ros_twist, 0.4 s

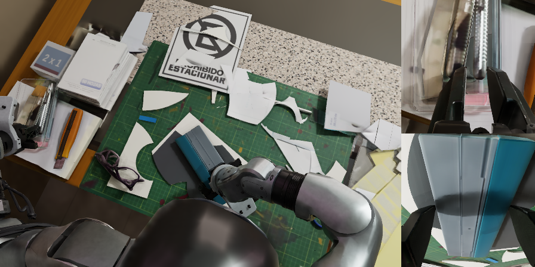R 208 46 28, 13 23 -97, -87 49 0, 70. L 103 482 53, 51 21 -84, 40 -92 1, 19. Camera 98 30 718, 26 14 -96, 47 -88 0

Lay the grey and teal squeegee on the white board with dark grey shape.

right_twist: {linear: {x: 0.001, y: 0.000, z: -0.013}, angular: {x: 0.00, y: 0.01, z: -0.01}}
right_gripper: {position: 0.082}
left_twist: {linear: {x: 0.000, y: 0.000, z: 0.000}, angular: {x: 0.00, y: 0.00, z: 0.00}}
left_gripper: {position: 0.019}
